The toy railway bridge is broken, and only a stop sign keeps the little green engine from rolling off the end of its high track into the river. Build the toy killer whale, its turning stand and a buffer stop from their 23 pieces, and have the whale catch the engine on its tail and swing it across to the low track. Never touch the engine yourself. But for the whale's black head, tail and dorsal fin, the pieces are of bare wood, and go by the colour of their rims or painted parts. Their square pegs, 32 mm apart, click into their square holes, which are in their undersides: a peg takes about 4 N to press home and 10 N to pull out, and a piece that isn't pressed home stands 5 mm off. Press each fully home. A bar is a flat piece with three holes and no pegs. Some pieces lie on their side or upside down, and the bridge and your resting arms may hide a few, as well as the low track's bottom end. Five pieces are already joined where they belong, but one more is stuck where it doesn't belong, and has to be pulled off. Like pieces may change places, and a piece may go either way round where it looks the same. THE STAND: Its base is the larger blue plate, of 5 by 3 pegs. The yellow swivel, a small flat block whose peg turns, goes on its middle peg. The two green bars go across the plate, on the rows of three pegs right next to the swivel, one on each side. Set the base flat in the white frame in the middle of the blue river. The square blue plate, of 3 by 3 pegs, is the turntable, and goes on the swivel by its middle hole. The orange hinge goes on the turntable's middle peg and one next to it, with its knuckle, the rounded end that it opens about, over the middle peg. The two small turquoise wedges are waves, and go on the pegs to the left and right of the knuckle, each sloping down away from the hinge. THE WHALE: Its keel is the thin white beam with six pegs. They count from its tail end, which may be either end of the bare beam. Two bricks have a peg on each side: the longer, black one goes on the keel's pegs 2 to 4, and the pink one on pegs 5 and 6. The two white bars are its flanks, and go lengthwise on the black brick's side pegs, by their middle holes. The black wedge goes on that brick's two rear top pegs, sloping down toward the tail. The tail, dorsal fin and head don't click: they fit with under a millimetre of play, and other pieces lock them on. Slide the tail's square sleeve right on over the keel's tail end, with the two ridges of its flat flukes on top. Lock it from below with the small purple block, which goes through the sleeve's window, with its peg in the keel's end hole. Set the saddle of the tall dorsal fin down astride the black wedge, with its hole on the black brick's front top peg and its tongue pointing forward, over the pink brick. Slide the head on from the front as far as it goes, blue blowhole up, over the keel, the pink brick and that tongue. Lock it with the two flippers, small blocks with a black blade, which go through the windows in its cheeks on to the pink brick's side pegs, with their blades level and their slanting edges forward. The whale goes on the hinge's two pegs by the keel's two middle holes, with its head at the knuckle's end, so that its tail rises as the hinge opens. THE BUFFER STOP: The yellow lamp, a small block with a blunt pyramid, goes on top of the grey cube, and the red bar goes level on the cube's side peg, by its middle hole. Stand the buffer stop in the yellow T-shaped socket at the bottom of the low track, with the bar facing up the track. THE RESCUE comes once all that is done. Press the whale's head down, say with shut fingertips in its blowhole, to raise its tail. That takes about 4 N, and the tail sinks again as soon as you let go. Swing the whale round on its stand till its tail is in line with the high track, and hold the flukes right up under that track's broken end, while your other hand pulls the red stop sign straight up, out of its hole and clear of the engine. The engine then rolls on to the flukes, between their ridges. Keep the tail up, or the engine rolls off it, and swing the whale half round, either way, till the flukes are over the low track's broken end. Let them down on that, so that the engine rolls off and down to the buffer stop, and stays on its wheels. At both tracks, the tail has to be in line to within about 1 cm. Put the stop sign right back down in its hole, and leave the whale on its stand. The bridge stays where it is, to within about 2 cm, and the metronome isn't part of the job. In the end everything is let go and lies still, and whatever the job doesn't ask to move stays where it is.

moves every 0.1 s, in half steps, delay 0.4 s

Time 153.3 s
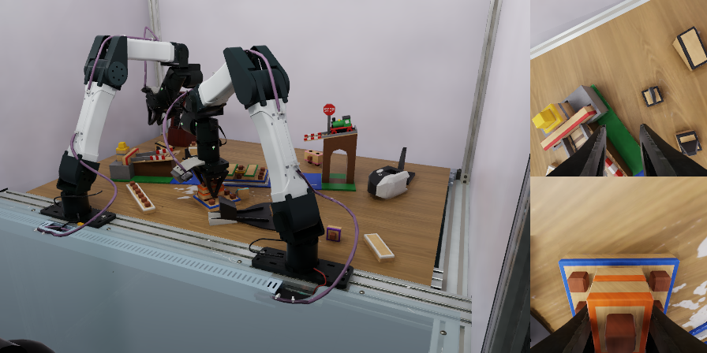C521 R462616518500600501442499581031 L408587595452585522567519572027

R506522491496500496490
R511542486493500496490
R517554477489500492490
R522564469483500489490
R521556470483500489490
R522554469483500489490
R522554469483500489490
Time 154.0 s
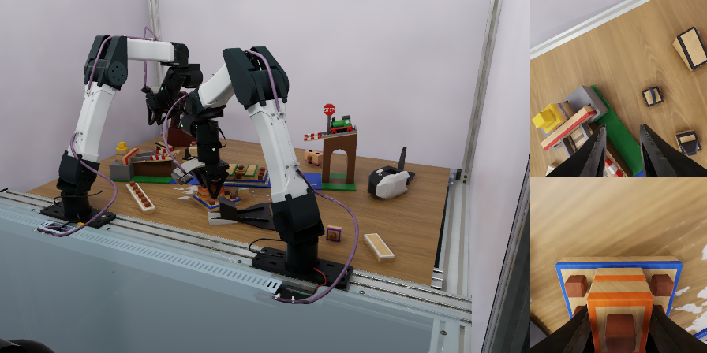C521 R462617518501600501442499581031 L408587595452585522567519572027

R522554469483500489490
R510526484491500494490
R499498501501500501490
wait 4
R500500500501500501514
hold
hold
R499496501500500500494
R499498501500500500494
R499498501500500500495
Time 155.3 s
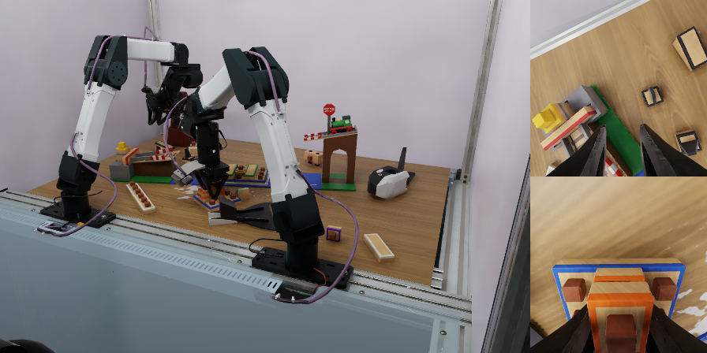C521 R462618518500600501442499581036 L408587595452585522567519572027

hold
hold
hold
R500478500
R500458500
